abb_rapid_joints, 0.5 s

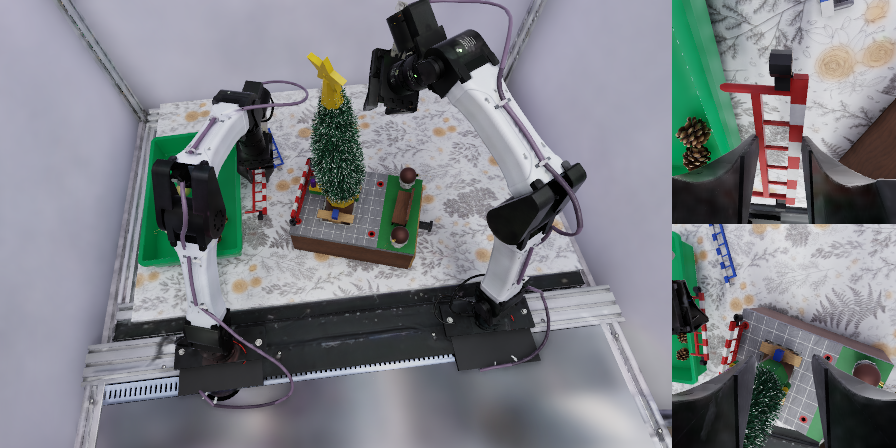R joints 27 106 125 -68 3 32, 390 -93 310, 62 26 -74, 1 -95 -32, 47. L joints -17 123 108 -68 -6 -16, 400 198 90, 16 7 -98, 0 -100 -7, 34. Camera -167 44 881, 46 -3 -89, -11 -99 -2
T_ROB_R: MoveAbsJ [26.8,105.6,125.1,-67.6,3.1,32.0], vmax, fine, tool0;
T_ROB_R: g_MoveTo 47.2;
T_ROB_L: MoveAbsJ [-17.2,122.5,107.8,-67.9,-6.5,-16.4], vmax, fine, tool0;
T_ROB_L: g_MoveTo 34.5;

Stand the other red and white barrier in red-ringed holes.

T_ROB_R: MoveAbsJ [26.7,107.1,125.7,-71.4,4.1,29.9], vmax, fine, tool0;
T_ROB_R: g_MoveTo 46.7;
T_ROB_L: MoveAbsJ [-18.1,127.1,143.0,-84.9,2.7,-25.1], vmax, fine, tool0;
T_ROB_L: g_MoveTo 0.0;
